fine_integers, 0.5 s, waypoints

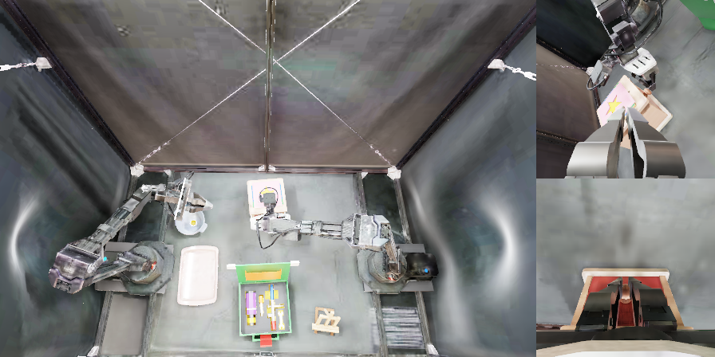R 172 -13 61, 37 3 -93, -10 99 0, 6. L 172 203 244, -4 -94 -34, -64 28 -72, 0. Camera -204 20 1248, 43 -2 -90, 0 -100 2
17217,-1285,6123,-1442,27593,219,594,17204,20253,24369,7382,-21473,14878,0

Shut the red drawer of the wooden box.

16741,-1197,7538,-1575,27595,266,512,17203,20251,24378,7382,-21473,14878,0
